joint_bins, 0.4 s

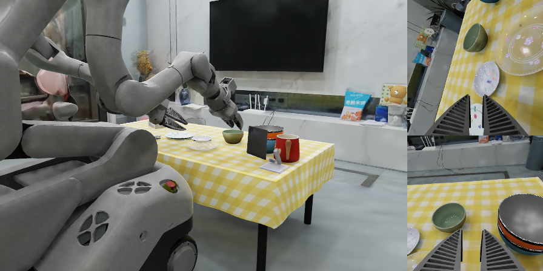R joints -58 1 -2 -123 7 -63 -1, 595 -165 102, 79 13 -61, 7 -99 -11, 32. L joints 21 58 76 -125 -2 47 15, 558 90 75, 81 -28 -52, -58 -23 -78, 21. Camera -444 -872 338, 75 63 -22, 65 -76 0

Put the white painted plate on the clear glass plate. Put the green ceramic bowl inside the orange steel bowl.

160 132 127 176 128 135 130 67 136 176 147 148 201 74 124 47
